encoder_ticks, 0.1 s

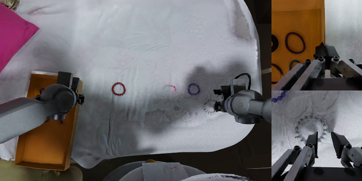R joints 7 33 -92 99 118 -13 36, 373 -284 19, 21 1 -98, 3 -100 0, 28. L joints 2 -27 74 -104 -105 23 -39, 405 301 59, 31 -1 -95, -12 -99 -3, 3. Camera 100 64 1099, 31 0 -95, 0 -100 0
2127,2429,1002,3180,3389,1900,2461,28,2068,1744,2889,865,858,2310,1599,3

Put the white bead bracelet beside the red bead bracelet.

2122,2436,1004,3168,3388,1900,2455,0,2068,1744,2889,865,858,2310,1599,0
